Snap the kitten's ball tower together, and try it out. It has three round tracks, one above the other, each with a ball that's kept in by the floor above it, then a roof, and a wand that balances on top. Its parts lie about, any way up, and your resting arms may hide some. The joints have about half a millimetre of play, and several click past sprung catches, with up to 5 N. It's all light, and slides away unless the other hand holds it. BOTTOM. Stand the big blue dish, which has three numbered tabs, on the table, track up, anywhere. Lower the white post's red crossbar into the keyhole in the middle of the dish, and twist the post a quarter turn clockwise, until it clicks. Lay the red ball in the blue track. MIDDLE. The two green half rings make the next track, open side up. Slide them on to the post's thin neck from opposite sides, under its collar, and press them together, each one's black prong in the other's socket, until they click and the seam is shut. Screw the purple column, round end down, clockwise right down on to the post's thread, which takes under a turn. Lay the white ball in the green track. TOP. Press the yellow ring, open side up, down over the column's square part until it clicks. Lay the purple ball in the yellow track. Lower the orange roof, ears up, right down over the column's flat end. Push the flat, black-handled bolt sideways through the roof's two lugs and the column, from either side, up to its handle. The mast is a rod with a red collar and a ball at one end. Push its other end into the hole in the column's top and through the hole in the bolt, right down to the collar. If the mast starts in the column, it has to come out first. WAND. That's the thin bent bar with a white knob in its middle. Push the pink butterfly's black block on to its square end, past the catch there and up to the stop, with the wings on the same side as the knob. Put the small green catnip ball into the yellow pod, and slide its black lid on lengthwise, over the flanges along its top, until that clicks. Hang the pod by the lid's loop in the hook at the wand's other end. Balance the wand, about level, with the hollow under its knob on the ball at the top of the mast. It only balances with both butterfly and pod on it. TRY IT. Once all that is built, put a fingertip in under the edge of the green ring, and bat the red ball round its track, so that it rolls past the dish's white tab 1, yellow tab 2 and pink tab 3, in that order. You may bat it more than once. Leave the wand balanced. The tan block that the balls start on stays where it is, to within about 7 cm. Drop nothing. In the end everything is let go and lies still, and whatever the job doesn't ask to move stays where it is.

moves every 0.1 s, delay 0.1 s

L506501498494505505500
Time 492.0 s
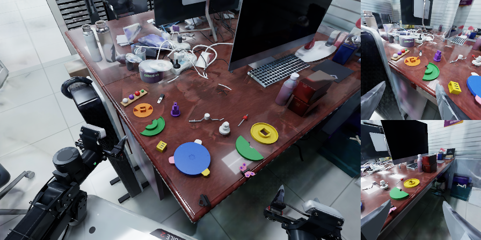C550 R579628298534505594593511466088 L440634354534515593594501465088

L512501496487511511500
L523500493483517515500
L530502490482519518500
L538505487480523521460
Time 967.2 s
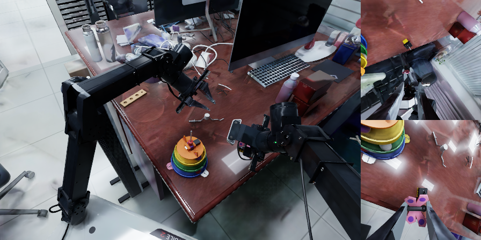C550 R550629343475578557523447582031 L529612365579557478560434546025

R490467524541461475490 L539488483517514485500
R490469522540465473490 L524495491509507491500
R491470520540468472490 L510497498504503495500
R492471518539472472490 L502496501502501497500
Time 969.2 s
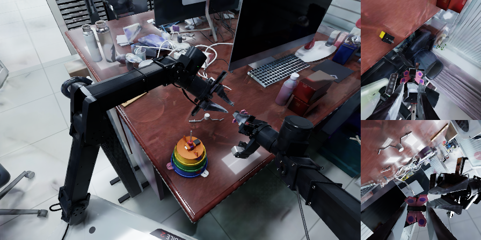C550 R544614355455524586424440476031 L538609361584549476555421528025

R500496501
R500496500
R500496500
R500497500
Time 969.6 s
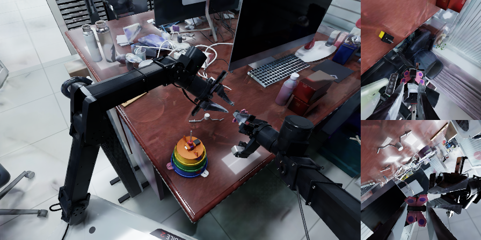C550 R544613355455523586424440476031 L538609361584549476554421528025

R500497501
R500497501
R500498501
hold
R500498500
R500498500
R500498500
R500498500
R500498500
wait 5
L507504498
L512507497
L515509496
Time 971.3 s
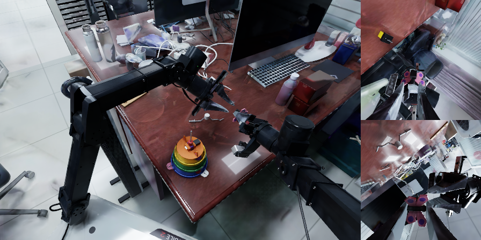C550 R544613356455523586424440476031 L540608360584548476553420527025

L513512498
L511510500
L509507501
L509507501
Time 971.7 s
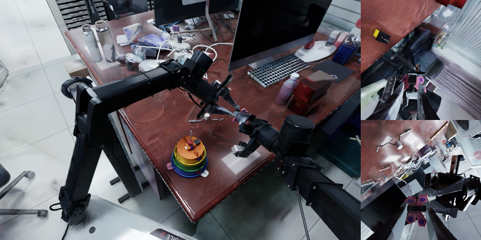C550 R544613356455523586424440476031 L544611358584548475554420527025

L509507501499499500500
L509508500
L507507500
L505507500
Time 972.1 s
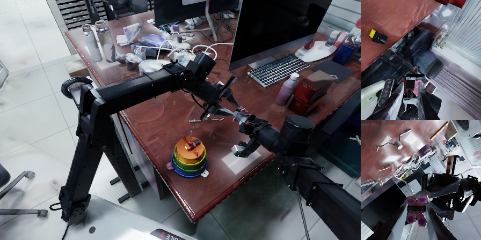C550 R544613356455523586424440476031 L546612358585547475553419527025

L503506501
L502506502
L502505502
L502505502
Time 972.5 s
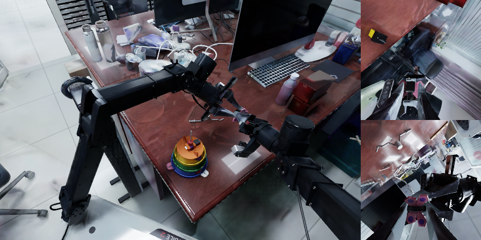C550 R544613356455523586424440476031 L546612358584547475553420528025

L502505502
L502504501
L501504502
L501503501
L501503501
L501503501
L501503501
L501503501
L501503501
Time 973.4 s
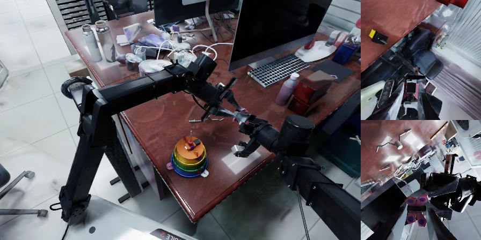C550 R544613356455523586424440476031 L546613358584548475553420528025

hold
hold
hold
L500500500500499500474
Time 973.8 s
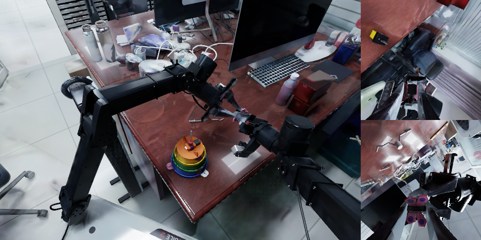C550 R544613356455523586424440476031 L547613358584548475554420528025

L500500500500500500474
L500501500500500501487
L499501499500500501487
L499501499500500501487
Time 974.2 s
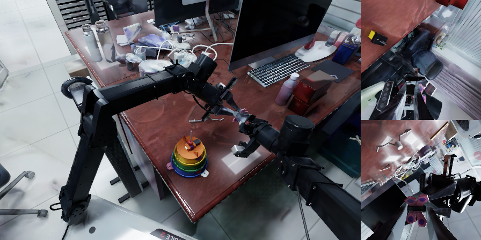C550 R544613356455523586424440476031 L547613358585547476553420528014

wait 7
R500500500500499500514
R500500501500500500514
R500499501500500501512
R500502500 L501497501
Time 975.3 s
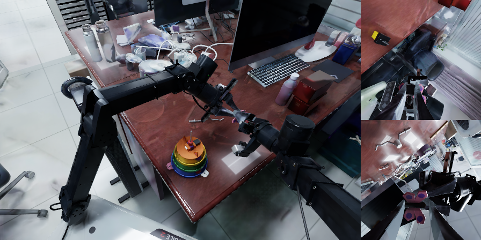C550 R545612356455521587424441475044 L547614358584549476555421529014

R499503500 L501497501
R499504500 L501497501
R500504499 L501497501
R503503493 L501497501
R506501487498500499500 L501497501
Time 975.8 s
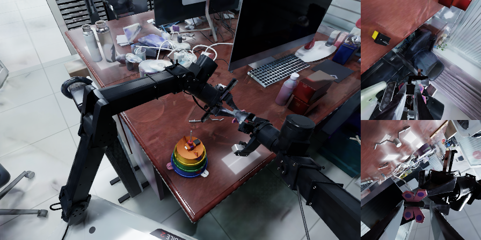C550 R545611355455521587424441474044 L547614358584549476555421528014

R510500478 L501497501
R513500472 L501498501
R510502478493499507500 L488495503502500499490
R507504487488500513500 L475491505503499500490
